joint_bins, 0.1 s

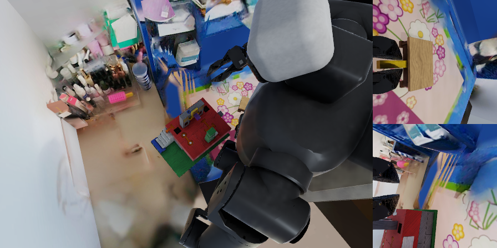R joints 10 -95 45 -134 147 2 11, 286 -189 149, 50 60 -62, -85 47 -24, 19. L joints -8 31 -86 -114 11 29 10, 75 -176 22, 16 -80 -58, -98 -19 0, 15. Camera 111 304 1000, 17 -30 -94, -86 -51 0

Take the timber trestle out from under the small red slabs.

128 128 128 128 128 128 128 53 128 128 128 128 128 128 128 71
